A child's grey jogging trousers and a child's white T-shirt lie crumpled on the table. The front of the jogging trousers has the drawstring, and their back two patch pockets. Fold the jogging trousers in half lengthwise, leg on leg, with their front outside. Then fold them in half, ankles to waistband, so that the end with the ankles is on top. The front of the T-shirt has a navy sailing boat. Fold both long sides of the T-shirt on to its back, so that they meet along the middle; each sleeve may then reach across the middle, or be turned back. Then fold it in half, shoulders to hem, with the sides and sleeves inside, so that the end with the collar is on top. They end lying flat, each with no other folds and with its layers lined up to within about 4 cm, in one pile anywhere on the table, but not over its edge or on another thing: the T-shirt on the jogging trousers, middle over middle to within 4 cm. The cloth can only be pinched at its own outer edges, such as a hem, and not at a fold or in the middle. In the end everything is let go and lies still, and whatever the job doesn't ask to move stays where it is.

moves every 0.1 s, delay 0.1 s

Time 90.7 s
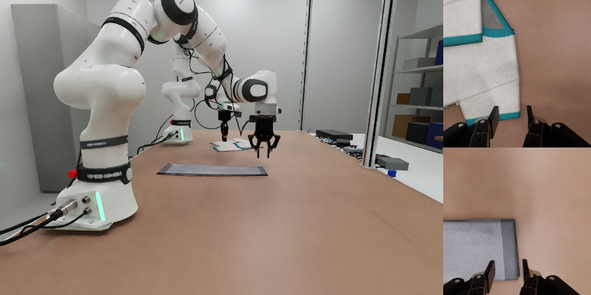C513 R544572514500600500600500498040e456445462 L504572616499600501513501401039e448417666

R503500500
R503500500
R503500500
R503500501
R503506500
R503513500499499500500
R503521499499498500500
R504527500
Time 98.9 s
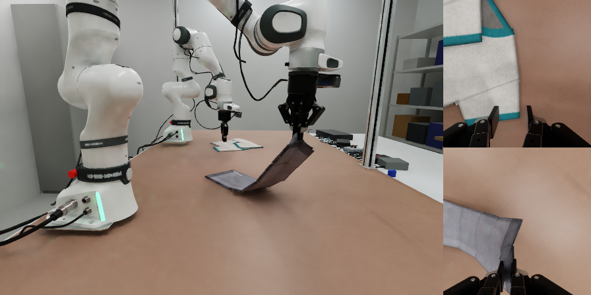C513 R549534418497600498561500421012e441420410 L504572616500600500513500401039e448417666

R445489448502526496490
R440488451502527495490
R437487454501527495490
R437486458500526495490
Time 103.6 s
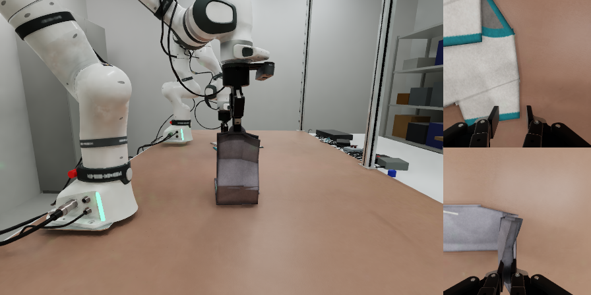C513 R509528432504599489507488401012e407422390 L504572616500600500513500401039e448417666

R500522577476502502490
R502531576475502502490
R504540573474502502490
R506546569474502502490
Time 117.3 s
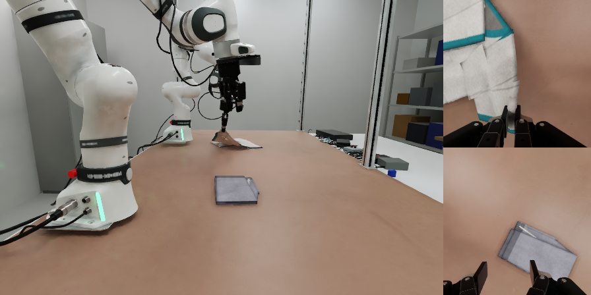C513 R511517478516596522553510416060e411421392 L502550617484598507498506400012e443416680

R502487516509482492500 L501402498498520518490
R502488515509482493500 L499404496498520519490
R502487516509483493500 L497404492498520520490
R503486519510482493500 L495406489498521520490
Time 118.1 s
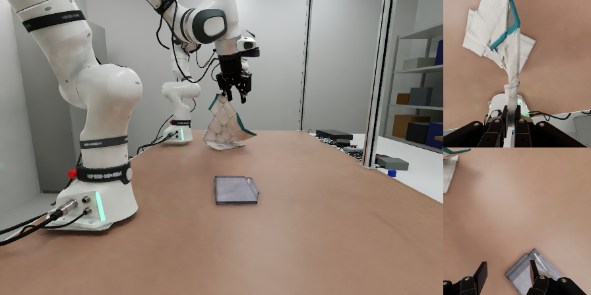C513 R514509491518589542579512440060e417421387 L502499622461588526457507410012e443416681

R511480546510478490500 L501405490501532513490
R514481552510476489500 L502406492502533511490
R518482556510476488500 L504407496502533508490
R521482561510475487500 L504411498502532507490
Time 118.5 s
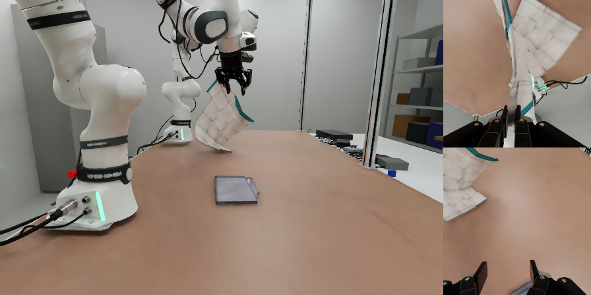C513 R514502505515582556592509462060e425421387 L502474622461583541431504427012e446416671

R522482564510474486500 L503414498501530506490
R523481567510473485500 L502421498500527505490
R525480569510472484500 L501427499500524504490
R525481563509475485500 L500439499499520504490
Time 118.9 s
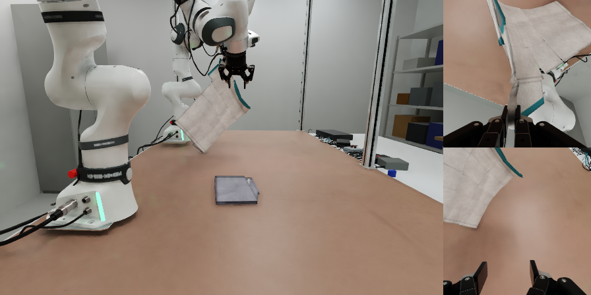C513 R516495525506572569599502490060e436420395 L504453622471580553414504448012e447417662

R524482557508477485500 L499447499498517504490
R522486544506483488500 L498459499498513503490
R520489533504487489500 L498467499498510503490
R517494519502492492500 L496476500498508503490
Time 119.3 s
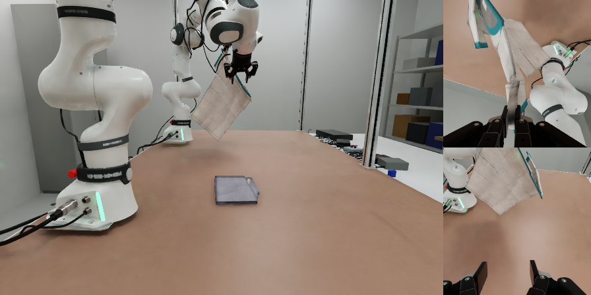C513 R519490541498566575599492510060e442420407 L505442622478580556409503459012e448419657

R515498510501495494500e502500519 L496481500498506503490
R513500503500498495500 L495485501498505503490
R511501499500499496500 L495487502498504503490
R510501497500499497500 L495488503498504503490
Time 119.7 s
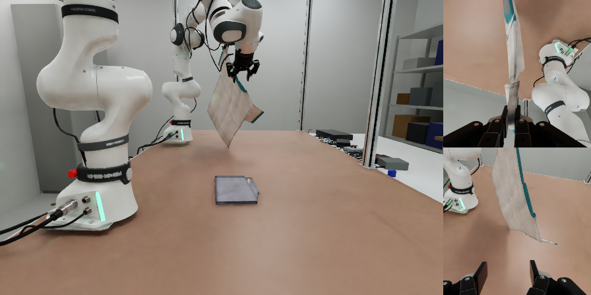C513 R521489544497565576598489513060e442420412 L505440621479580557408503461012e448419655

R510502496500499497500 L495488504498504503490
R509502496500499497500 L495488504498504503490
R508502496 L495490503498503502490
R505501498 L497493502499502501490
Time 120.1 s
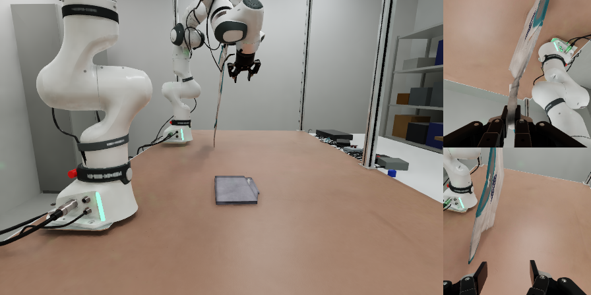C513 R523489543498565576598487514060e443420412 L504438622478580556407501463012e448419655

L498497501
hold
hold
hold
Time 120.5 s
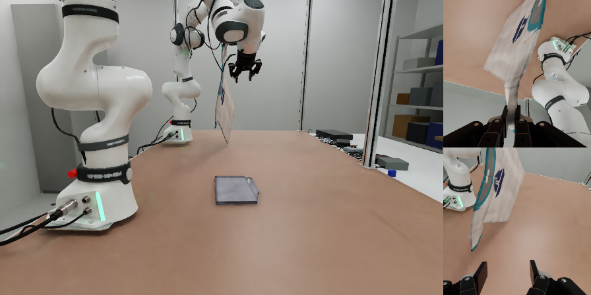C513 R523489543498565576598486515060e443420413 L504437622479580556407501464012e448419655

hold
L500502501
L500502501
L500502501
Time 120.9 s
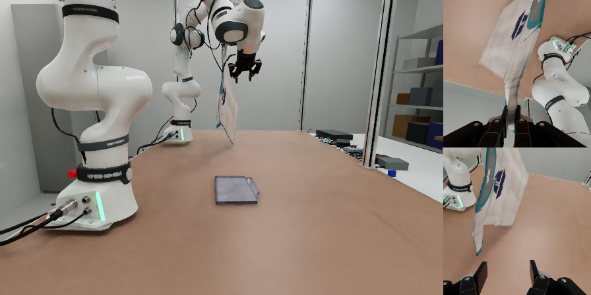C513 R523490543498565576598486514060e443420413 L504436622479580556407501464012e448419655

hold
hold
hold
hold
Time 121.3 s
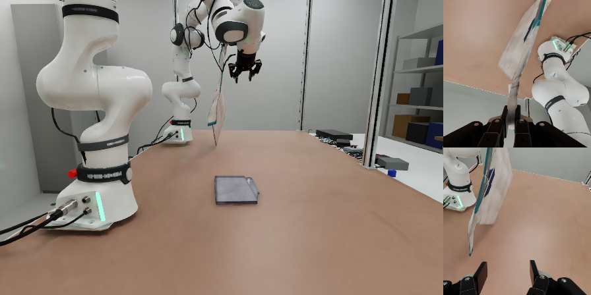C513 R523489543498565576598486514060e443420413 L504437622479580556407501464012e448419655

hold
hold
hold
hold
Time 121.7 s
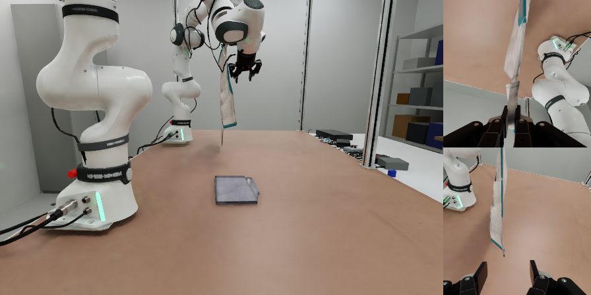C513 R523489543498565576598486514060e443420413 L504437622478579557407501464012e448419655

hold
hold
hold
hold
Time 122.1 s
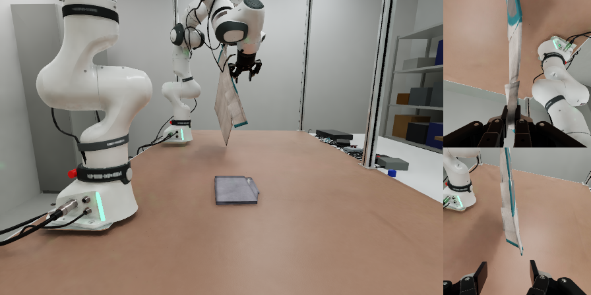C513 R523489543498565576598486514060e443420413 L504437622478579557407501464012e448419655

hold
hold
hold
hold
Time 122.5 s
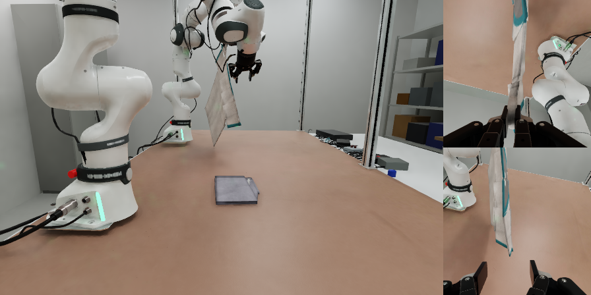C513 R523490543498565576598486514060e443420413 L504437622478579557407501464012e448419655

hold
hold
hold
hold
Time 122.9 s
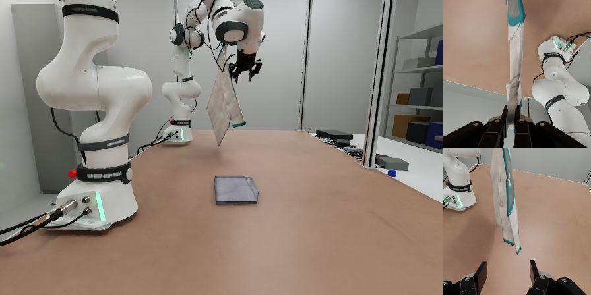C513 R523490543498565576598486514060e443420413 L504437622478580557407501464012e448419655

hold
hold
hold
hold
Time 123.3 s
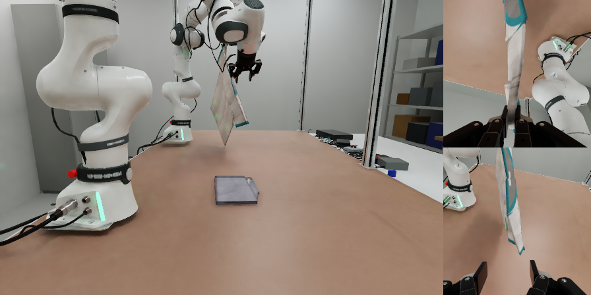C513 R523490543498565576598486514060e443420413 L504437622479580556407501463012e448419655

hold
hold
hold
hold
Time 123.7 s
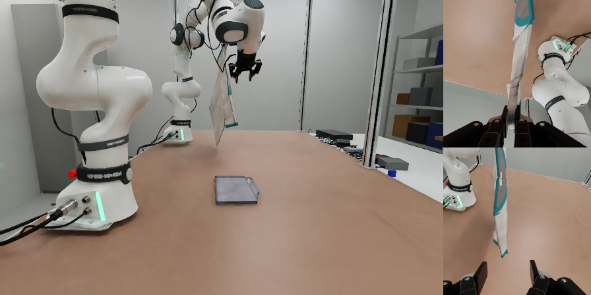C513 R523490543498565576598486514060e443420413 L504437622479580556407501464012e448419655

hold
hold
hold
hold
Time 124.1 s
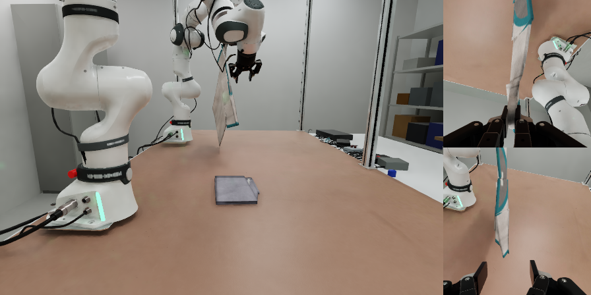C513 R523490543498565576598486514060e443420413 L504437622479580556407501464012e448419655

hold
hold
hold
hold
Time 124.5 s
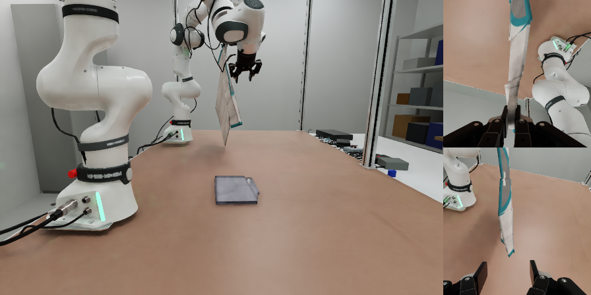C513 R523489543498565576598487514060e443420413 L504437622479580556407501464012e448419655

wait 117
R499499501e499500500
R498497504501500499500e496499502
R495494508502499497500e492498506
R493493512504499496500e488498511
R492495516505498496500e484497518
R493503519504498496500e483498526
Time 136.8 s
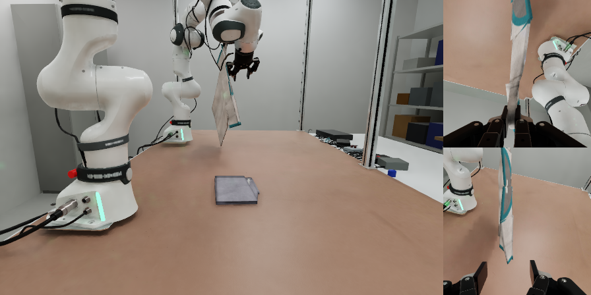C513 R520485546498561579597483516060e440419414 L504437622479580556407501464011e448419655

R495515522502499496500e484500535
R497528526501499496500e487502543
R498540528501499498500e492504549
R500549529501500499500e498507550
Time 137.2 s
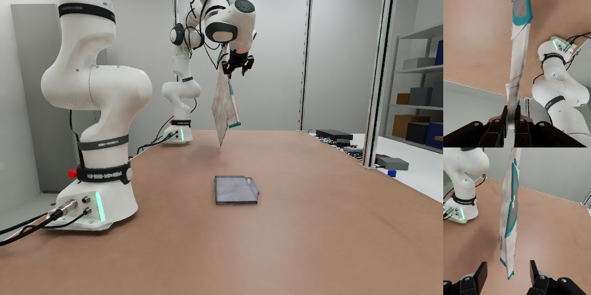C513 R515485552498556583596478518060e437419418 L504437622479580556407501464011e448419655

R503553527501500501500e504509549
R504552525501501502500e509510545
R506548523502501503500e513511539
R507542521502502504500e516511533
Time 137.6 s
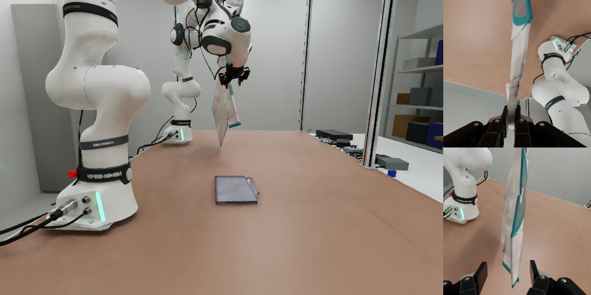C513 R512497559497554584596478518060e436420427 L504437622479580556407501464011e448419655

R510536518503502505500e517511528
R512529514502502505500e517509523
R512522510502502504500e514508518
R511516509501502503500
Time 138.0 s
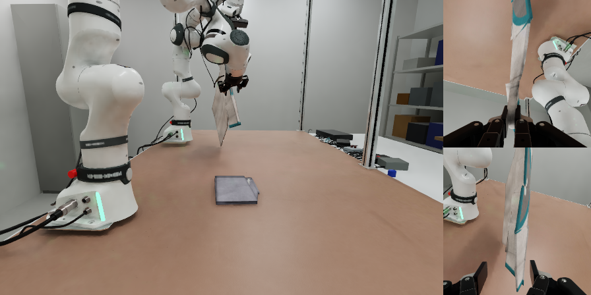C513 R511503561496553585596479517060e438421431 L504437622479580556407501464011e448419655

R510513508501501503500
R510513507501501503500
R510514507501501503500
R509514506
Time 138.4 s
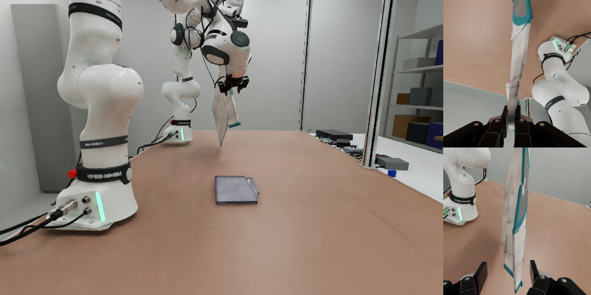C513 R512504562497552586597480516060e439422432 L504437622479580556407501464011e448419655

R506512505
R503507504
R500501502
R498497500
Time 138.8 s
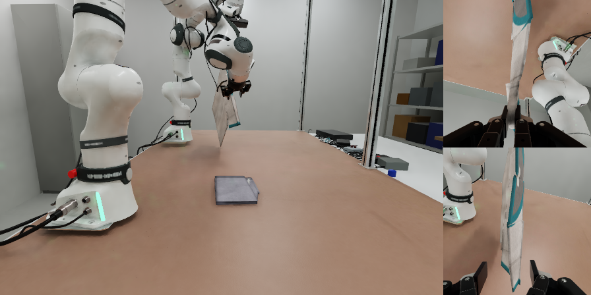C513 R515508563496552585597482516060e441423435 L504437622479580556407501464011e448419655

R497495499
R497496498
R497497497
R497498496
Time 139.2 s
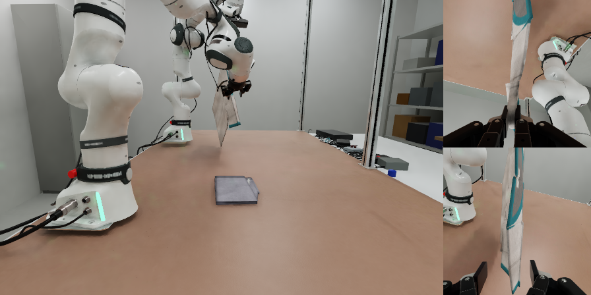C513 R515507564496551586597482516060e441423436 L504437622479580556407501464011e448419655

R497498496
R497498496
R497499496
R497500496
R498501497
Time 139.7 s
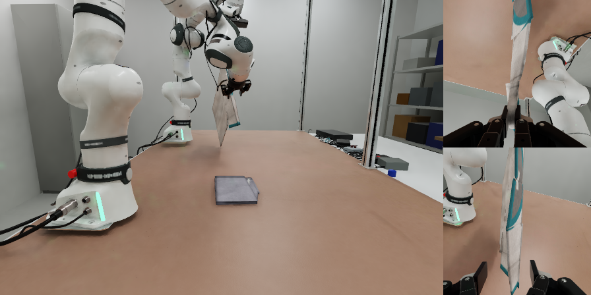C513 R514506564496551586597481516060e441423435 L504437622479580556407501464011e448419655

R499501498
hold
hold
hold
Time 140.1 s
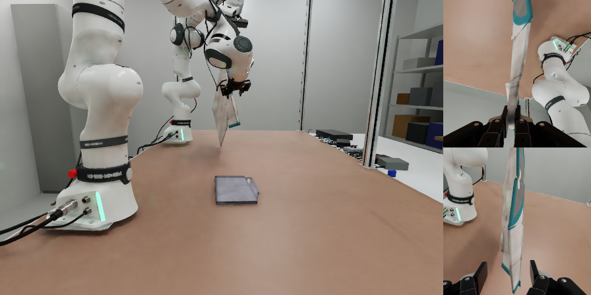C513 R514507563496551586597482516060e440423435 L504437622479580556407501464011e448419655

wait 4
R500504506498501499490
R500507512497502498490
R499517528494504497490
R499527543491506495500
R501533551492506496500
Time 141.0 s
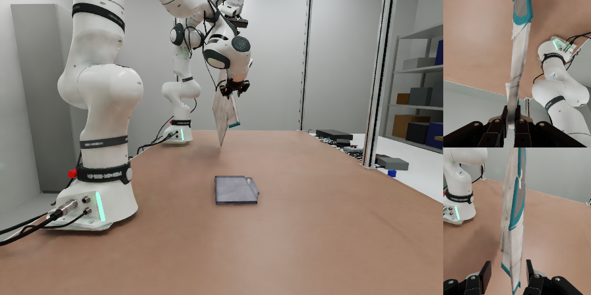C513 R512508566499554584597480514050e440424437 L504437622479580556407501464011e448419655

R504536553493504498500
R509530542496503499500
R514523531497503500500
R514513520498503500500
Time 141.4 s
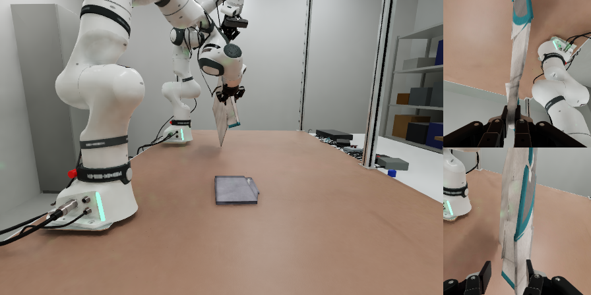C513 R511517577501557582597479514050e442428445 L504437622479580556407501464011e448419655

R511506513
R508502509499502499460
R507502507499502499460
R507503507499502500460
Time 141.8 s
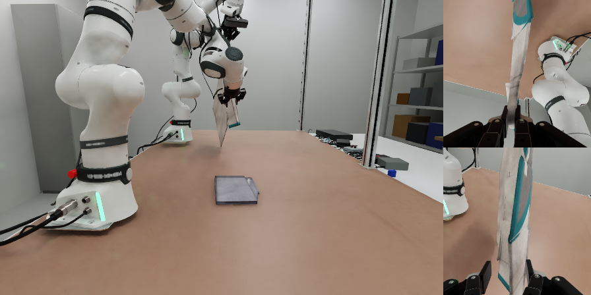C513 R512517579501557582597479513035e444429448 L504437622479580556407501464011e448419655

R506503507499502500465
R505504506499502500480
R504505505499501500488
R502504504499500500488
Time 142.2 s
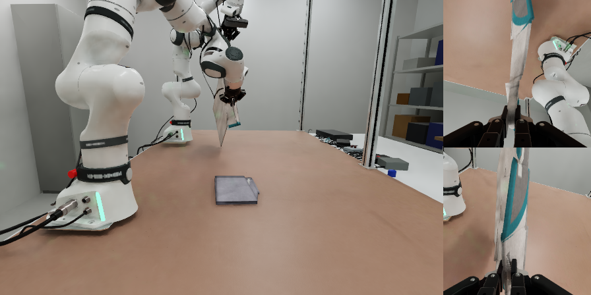C513 R513517580503557582597479512013e444430449 L504437622479580556407501464011e448419655

R500503503499500500488
hold
hold
R499498499
